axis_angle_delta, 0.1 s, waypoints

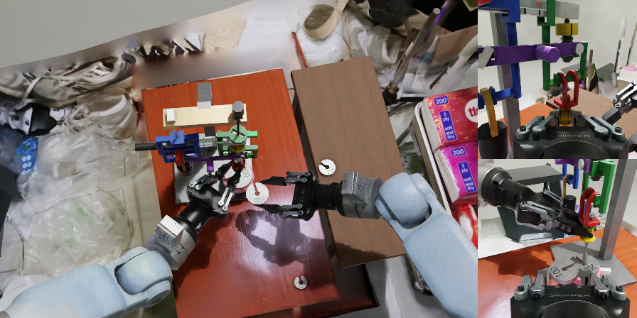R 416 -79 99, 28 82 -50, 95 -32 -1, 46. L 473 -40 138, 70 -66 -26, -68 -73 0, 18. Camera 108 6 1352, 30 -4 -95, -13 -99 0

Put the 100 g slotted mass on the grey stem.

right position: 0.6 0.6 0.3; rotation: -0.08 -0.11 0.99 1.9; gripper: 0.0
left position: 0.0 0.0 0.0; gripper: 0.0
